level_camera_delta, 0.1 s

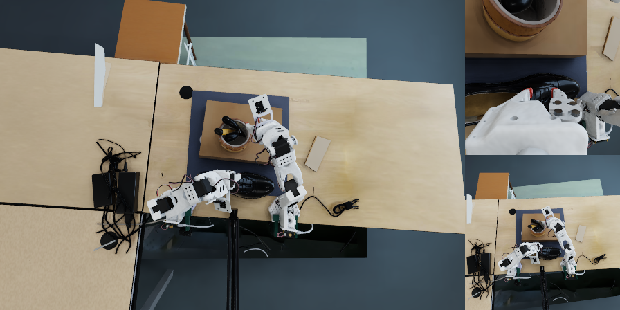R 75 515 161, -22 76 60, 94 0 35, 30. L 14 529 8, 40 90 18, 92 -39 -12, 24. Camera 681, 2 99 13, 100 -2 0

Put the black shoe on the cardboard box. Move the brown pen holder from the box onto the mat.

R498501499 L488508485515541510501
